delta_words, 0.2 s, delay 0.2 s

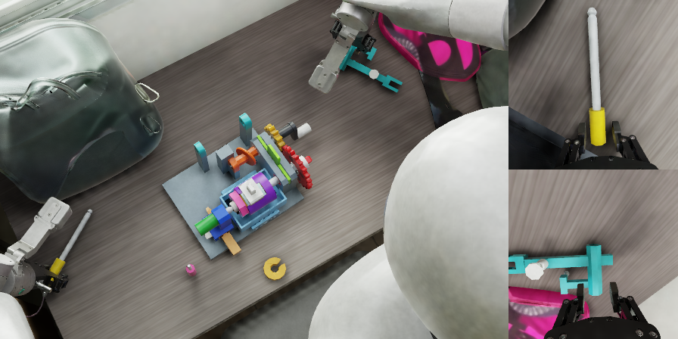R 197 1145 659, 7 97 23, -88 -5 47, 32. L -384 1203 196, 9 98 20, 90 1 -43, 33. Camera 1220, 0 95 32, 100 0 0

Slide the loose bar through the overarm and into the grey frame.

R right 0 tipaway 0 open 1 L left 1 tipaway 0 close 33
